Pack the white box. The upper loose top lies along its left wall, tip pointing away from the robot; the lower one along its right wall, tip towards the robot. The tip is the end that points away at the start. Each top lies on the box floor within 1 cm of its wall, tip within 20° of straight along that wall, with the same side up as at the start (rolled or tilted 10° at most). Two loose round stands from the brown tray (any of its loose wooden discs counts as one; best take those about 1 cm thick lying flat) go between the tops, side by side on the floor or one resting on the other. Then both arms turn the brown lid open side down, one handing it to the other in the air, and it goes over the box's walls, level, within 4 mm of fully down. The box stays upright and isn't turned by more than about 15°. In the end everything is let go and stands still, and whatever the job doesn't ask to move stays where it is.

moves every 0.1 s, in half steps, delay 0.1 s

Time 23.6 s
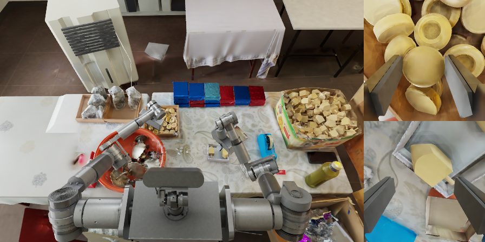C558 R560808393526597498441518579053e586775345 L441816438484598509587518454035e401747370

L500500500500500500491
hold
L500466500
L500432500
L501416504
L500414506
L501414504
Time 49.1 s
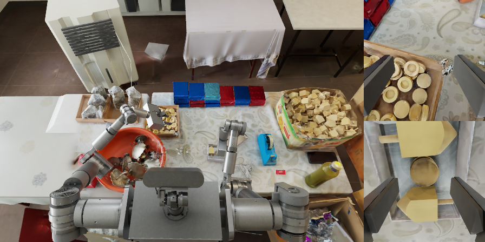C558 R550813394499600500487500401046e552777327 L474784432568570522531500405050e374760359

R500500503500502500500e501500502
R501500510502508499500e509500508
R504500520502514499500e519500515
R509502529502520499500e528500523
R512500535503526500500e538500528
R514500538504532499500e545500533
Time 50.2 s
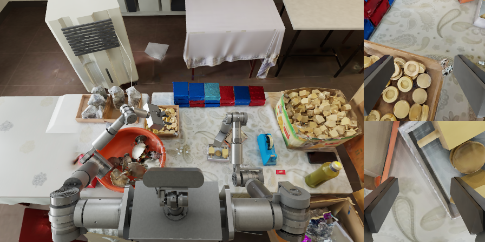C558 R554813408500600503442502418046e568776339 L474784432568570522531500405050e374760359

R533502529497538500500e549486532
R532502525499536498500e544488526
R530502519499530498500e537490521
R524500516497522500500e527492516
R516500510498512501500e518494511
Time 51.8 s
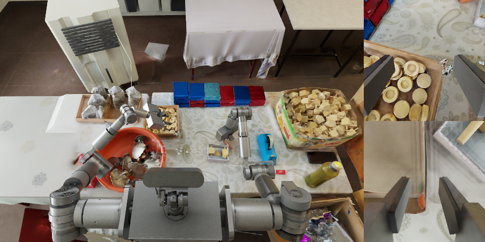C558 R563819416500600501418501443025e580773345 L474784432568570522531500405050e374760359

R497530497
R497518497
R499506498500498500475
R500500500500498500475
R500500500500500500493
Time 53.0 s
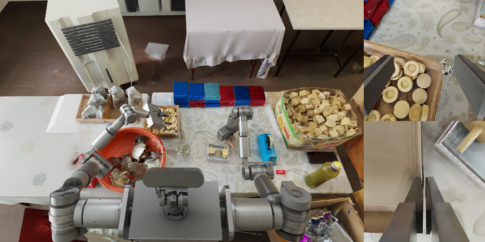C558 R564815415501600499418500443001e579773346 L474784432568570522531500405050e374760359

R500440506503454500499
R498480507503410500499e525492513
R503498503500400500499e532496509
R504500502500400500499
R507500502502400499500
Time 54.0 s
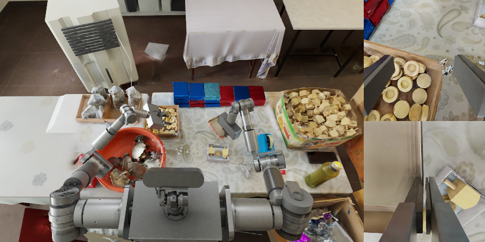C558 R561804415499600500562501422001e594766354 L474784432568570522531500405050e374760359

R507500505502400499499
R505500503502400499499
R507498502500400497499
R507498502500400497499e519488507
R505492503500446500499e503494503
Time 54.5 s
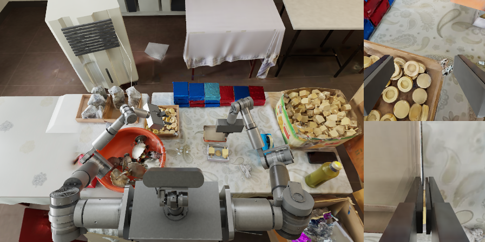C558 R562804415499600500600501509001e602762357 L474784432568570522531500405050e374760359

R501488502500490500499
R498492501
hold
hold
hold
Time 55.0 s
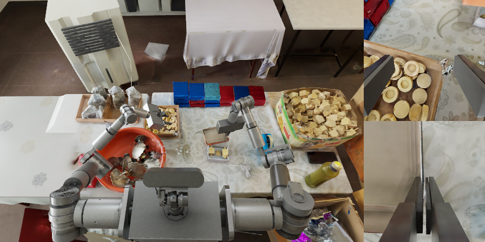C558 R562803416500600500597500523001e602762357 L474784432568570522531500405050e374760359

R492500499501498504499e499504496
R465504499502490514499e491514489
R431506497505482527499e479528479
R398506493510476539499e470542465
R377500490515472551499e462552454
R369488490520470557499e454558442
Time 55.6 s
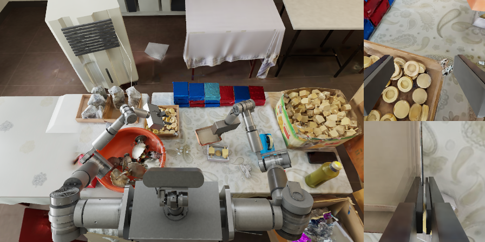C558 R547803416477597505590519538001e598767352 L474784432568570522531500405050e374760359

R373472494526476563499e448560431
R391456503531484566499e444560421
R421446513535494565499e442558412
R460442524540506561499e441552405
R505446533539518554499e443546401
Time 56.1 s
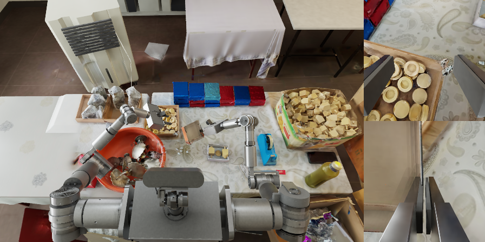C558 R521791420428565524562546564001e585782333 L474784432568570522531500405050e374760359

R547462536537530545499e447538400
R587482536534538536499e450532400
R616504526528544526499e454524405
R631522516520546517499e459516414
R632536502515544508499e465510424
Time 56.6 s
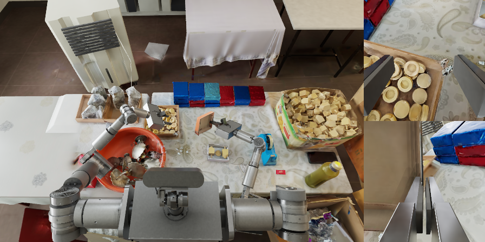C558 R540783430427525563567543560001e573790310 L474784432568570522531500405050e374760359

R619540494510538505499e473506436
R593536488504528502499e480504453
R555524489503516500499e488502474
R519510494500506500499e495500488
R503504497
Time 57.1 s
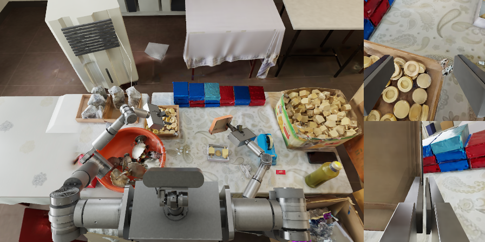C558 R563790429444518581579541545001e568792298 L474784432568570522531500405050e374760359

hold
hold
hold
L519498494499502496500e504502499
L568492478497506484500e517504501
L625484457492510470500e535506504
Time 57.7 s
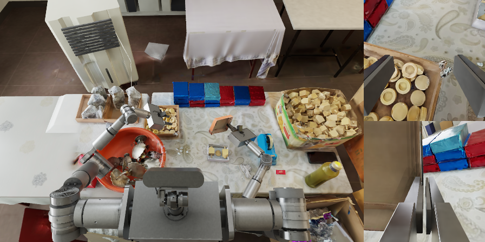C558 R564790428445518581579541545001e568792297 L477783431570568521530499404050e375760360

L663476443484510461500e549504508
L674468435480510456500e560504508
L667460436479506455500e562502507
L644460446479502460500e556502504
L608470459483500472500e546500505
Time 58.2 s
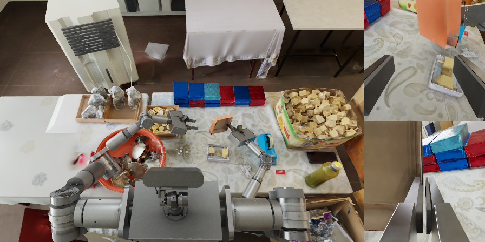C558 R564790428445518581579541545001e568792297 L518774418592539508518475405050e387761361

L564482476488500484500e530498503
L525494489495500494500e511500501
L506500498
hold
hold
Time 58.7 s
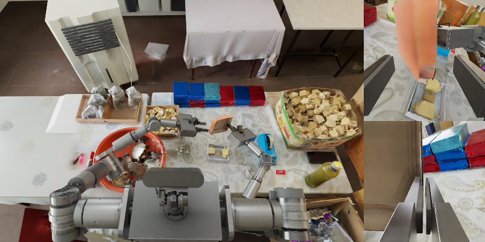C558 R564790428445518581579541545001e568792297 L529772413595530505516467407050e394761361

hold
L520504501e523504496
L559516501500500497500e566512487
L572518498e576512484
L544508493e545506490
L513498497
hold
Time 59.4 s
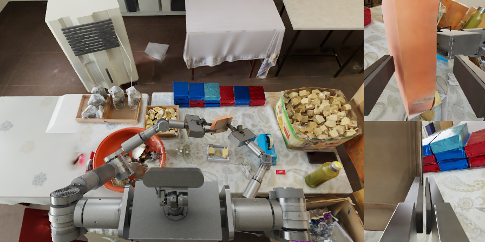C558 R564790428445518581579541545001e568792297 L541774412596528505515467407050e405762360

hold
hold
L500500500500500500460
L500502500500500500460
L498500501500500500468
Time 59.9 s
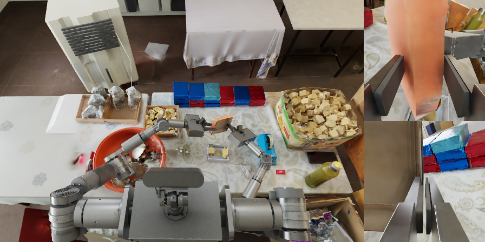C558 R564790428445518581579541545001e568792297 L540774414596528506515467407028e405762360

L500500500500500500477
L500500500500500500477
L500500497500500500477
hold
hold
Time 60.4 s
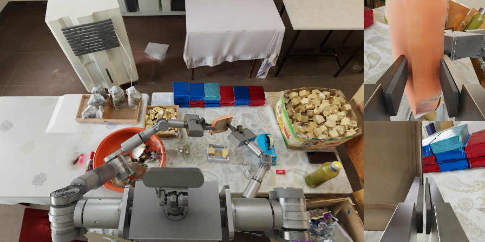C558 R564790428445518581579541545001e568792297 L540774414596528506516467407024e404762360

hold
hold
R500500500500500500536
R501500502500500500536
R500500500500500500520
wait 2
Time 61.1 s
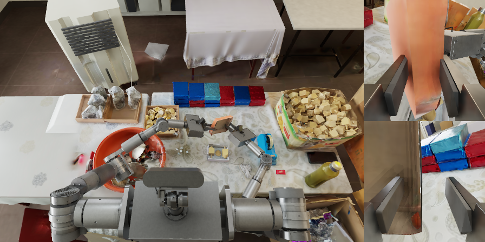C558 R564790428445518581579541545036e568792297 L540774413596528506515467407024e404763360

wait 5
R500500497502498499500e500500500
R506500489503494492500e503500503
R513500475502490485500e505500506
R521502463504486478500e508500506
R527504452506482473500e511500509
R532510440505480469500e512500511
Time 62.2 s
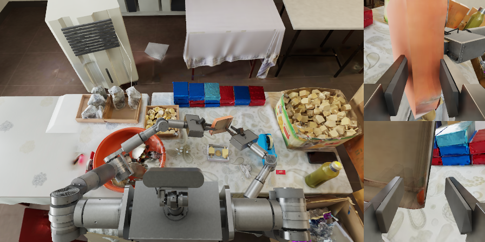C558 R565791421439523576579530554036e568792298 L540774413596528506515467407024e404763359

R540512430504478468500e513500512
R544516422501476467500e516500515
R545518415499476469500e516500515
R544516411499476472500e516500512
R541514411496478474500e516500512
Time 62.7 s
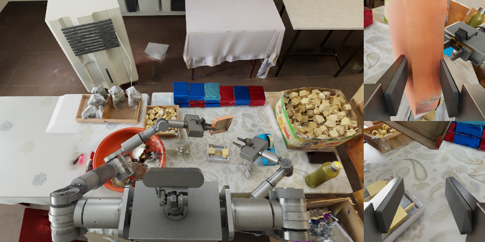C558 R574796400433541561570507571036e572791302 L540774413596528506515467407024e404763359

R538512413494480478500e515500511
R532510421495482483500e515500511
R527506434495486488500e512500508
R519502452496490493500e508500506
R512502471499494496500e504500505
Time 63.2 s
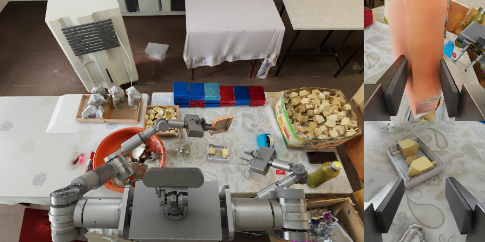C558 R582799380431555547557501582036e575791304 L540774413596528506515467407024e404763359

R505500488e501500502
hold
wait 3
Le500500500
L500504500506502500490e501500502
L502508499511504504490e503500500
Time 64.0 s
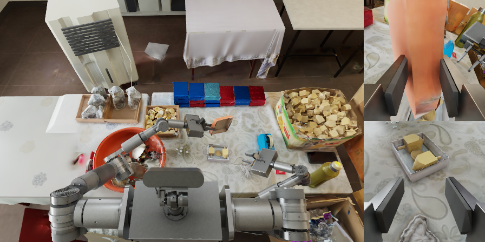C558 R583799377431556546556500583036e576791305 L540774413596528506515468407024e404763359

L502510496515506505490e503500500
L500512494520508504490e503500500
L502516493525510505490e502500499
L501520492528512505490e503500500
L502522490529514506490e504500499
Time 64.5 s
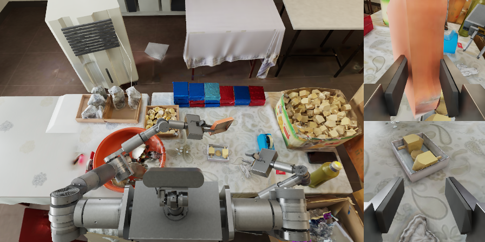C558 R583799377431556546556500583036e576791305 L540777412595531505509487401024e404763359

L502524490533516508490e506500500
L502524487538518507490e504500499
L501526489539518505490e504500499
L499528487538520507490e506502498
L499528487541522507490e507500499
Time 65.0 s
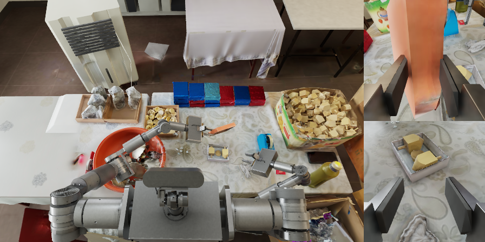C558 R583799377431556546556500583036e576791305 L540784409593536501493521403024e406763359

L502528487542522506490e507500499
L499530487542522506490e506500498
L498528486542524506490e507500499
L498528486541524507490e507500499
L499528487541524507490e507500499
